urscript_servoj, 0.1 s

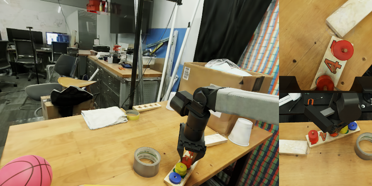R joints 5 112 104 -69 16 51, 398 22 40, 24 -26 -94, -74 -68 0, 31. Camera 139 409 409, 80 -51 -32, -51 -85 10
servoj([0.0947, 1.9629, 1.8164, -1.2066, 0.2879, 0.8904])
rq_move(149)

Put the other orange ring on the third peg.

servoj([0.0956, 1.9192, 1.8171, -1.2092, 0.2894, 0.8907])
rq_move(78)
